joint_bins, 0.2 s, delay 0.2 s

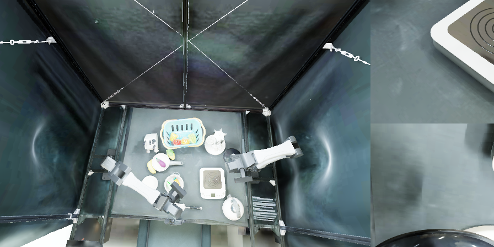R joints 13 59 51 -83 12 -82, 39 -320 132, 20 3 -98, -15 99 0, 23. L joints -30 130 102 -46 -55 -70, -152 -8 55, 61 -57 -55, -68 -73 0, 28. Camera -268 -30 1331, 39 1 -92, 2 -100 0

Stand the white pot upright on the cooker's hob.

128 128 128 128 128 128 0 128 128 128 128 128 128 96
